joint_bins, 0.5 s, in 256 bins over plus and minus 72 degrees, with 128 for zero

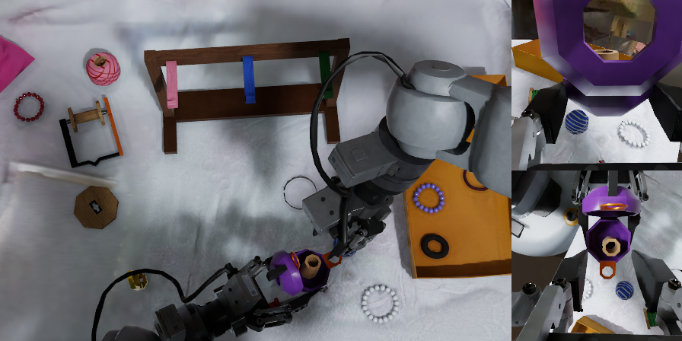R joints 44 56 -93 97 45 -13 -63, 362 -43 278, -31 29 -90, 85 52 -13, 40. L joints 85 -70 -14 -101 -12 -10 40, 340 -26 168, 51 -85 -12, -85 -52 13, 64. Camera 146 40 1229, 32 2 -95, 7 -100 0

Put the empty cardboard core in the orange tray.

122 128 127 126 124 131 132 104 128 128 128 128 128 128 128 60
